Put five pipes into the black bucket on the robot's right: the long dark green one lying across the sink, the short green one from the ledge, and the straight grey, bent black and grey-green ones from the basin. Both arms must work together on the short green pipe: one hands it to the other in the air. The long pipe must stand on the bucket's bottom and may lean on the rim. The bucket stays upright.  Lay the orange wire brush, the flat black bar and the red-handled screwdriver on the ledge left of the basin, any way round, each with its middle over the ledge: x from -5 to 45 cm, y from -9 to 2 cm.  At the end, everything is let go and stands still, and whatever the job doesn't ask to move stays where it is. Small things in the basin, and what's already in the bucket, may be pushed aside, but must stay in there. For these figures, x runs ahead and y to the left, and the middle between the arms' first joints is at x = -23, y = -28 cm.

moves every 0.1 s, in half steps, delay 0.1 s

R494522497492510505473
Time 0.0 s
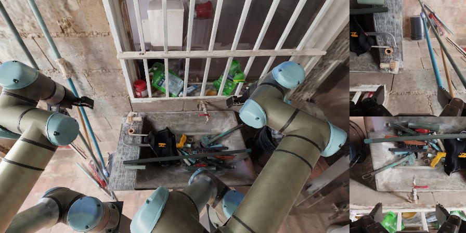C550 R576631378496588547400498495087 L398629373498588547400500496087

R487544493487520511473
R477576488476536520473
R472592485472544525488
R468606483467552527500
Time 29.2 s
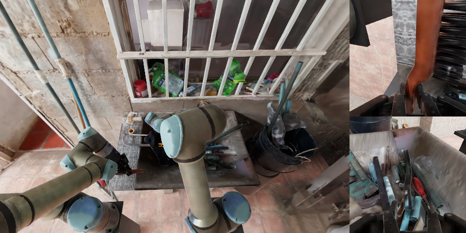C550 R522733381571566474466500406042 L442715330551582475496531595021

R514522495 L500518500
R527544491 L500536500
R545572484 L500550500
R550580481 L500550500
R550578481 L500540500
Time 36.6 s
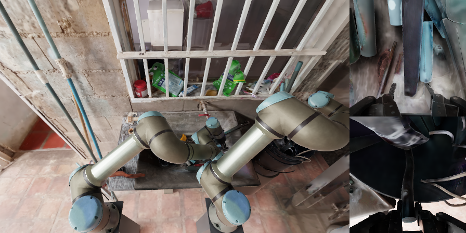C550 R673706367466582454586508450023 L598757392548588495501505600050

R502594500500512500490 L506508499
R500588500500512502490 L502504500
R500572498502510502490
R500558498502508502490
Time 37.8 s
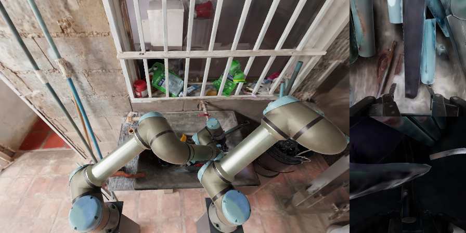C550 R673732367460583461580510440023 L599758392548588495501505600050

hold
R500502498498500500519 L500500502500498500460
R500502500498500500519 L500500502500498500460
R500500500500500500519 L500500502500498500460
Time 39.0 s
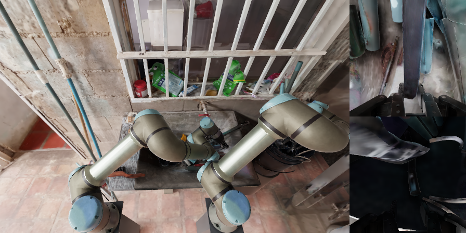C550 R673713367464582456585509447042 L595746392564577495501505600025

R500402500498488498500 L442366502500500438490
R500402500498486498500 L424358502499500434490
R500404500498488500500 L416362500499500434490
R488404499496490498500 L407368495502498443490
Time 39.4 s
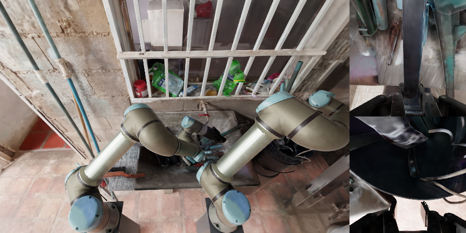C550 R673696367468581452588508454042 L583722392589546495503504600025

R478406498496494498500 L402372490503496453490
R437428488490512497500 L402378480506494475490
R406450481485526495500 L401376472507492487490
R377470476481538494500 L402376463510490499490
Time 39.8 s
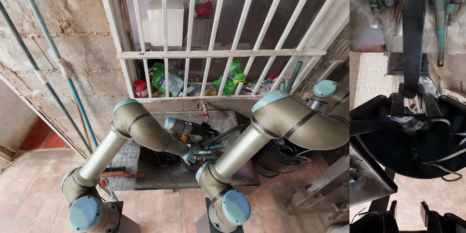C550 R664683365466579449586504449042 L565700388596527499501501600025

R377472478483536494500 L400378464510488501490
R375486480481540496500 L394386464510486503490
R376498482481540496500 L386396465508486503490
R378524488480540496500 L374414468511486505490
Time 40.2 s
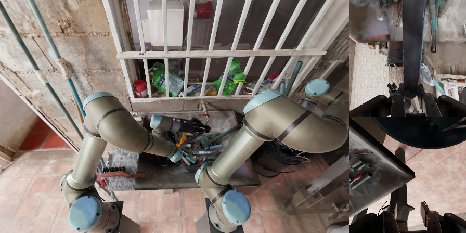C550 R642680361456574449571494430042 L546680381596528508493495600025

R383540492481538494500 L365422471511488505490
R395566498481536496500 L355446476511488505490
R402576502483534496500 L349458479510488503490
R410586505483532496500 L346480483510488503490
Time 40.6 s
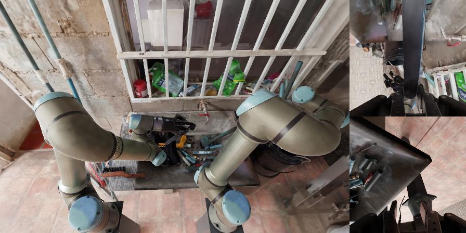C550 R622690360447570452553483417042 L521669377594530517485489598025

R410588505485532495500 L344488485510488503490
R414590505485532495500 L342494488508488503490
R412590507485532495500 L342494486508488503490
R412590507483530496500 L342494488508488503490
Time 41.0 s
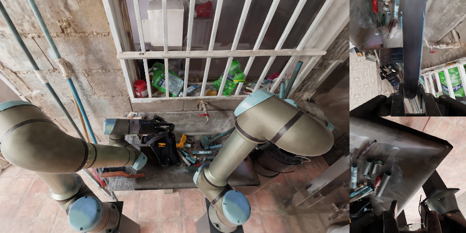C550 R607706361440567457535474410042 L492667374591531526478483596025

R412590507483530496500 L344496487511488505490
R412592505484530498500 L342496488511488505490
R412592505485532495500 L342496486511488505490
R416588504486530497500 L344496487508488503490
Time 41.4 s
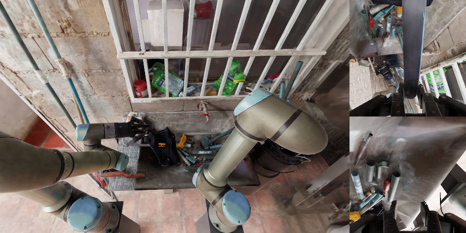C550 R591723362433565463516464408042 L464667372588532535472476593025

R420582506485530495500 L348496487508488503490
R436566504488524497500 L374498488508490503490
R446554503490520497500 L397496490506492503490
R472528501496510500500 L447498495
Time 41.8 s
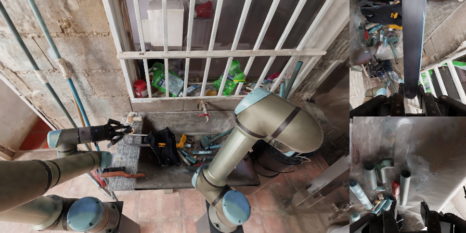C550 R579735363430564469501457410042 L440667369585532542467471590025

R486514501 L476496498
hold
hold
hold
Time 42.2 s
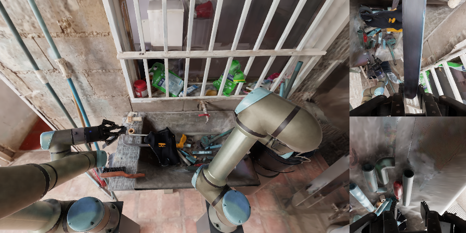C550 R577737363429563470499456410042 L437666369585532543466471589025

hold
R495512492 L500532502
R490526485 L500564502
R485544473500502498500 L508610501498502504490
R483552470 L516626500495504509490
R481556466 L538634500488510521490
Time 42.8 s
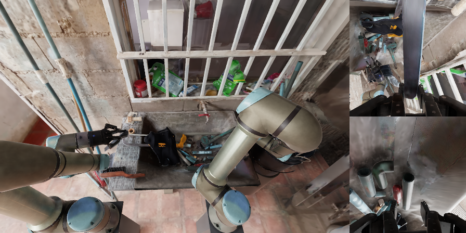C550 R575744360429564471498457410042 L438682369584534542468471590025

R479556468 L554626501481514532490
R479550474 L564614500476516545490
R482544478 L562606500473516551490
R486532483 L552594501471516551490
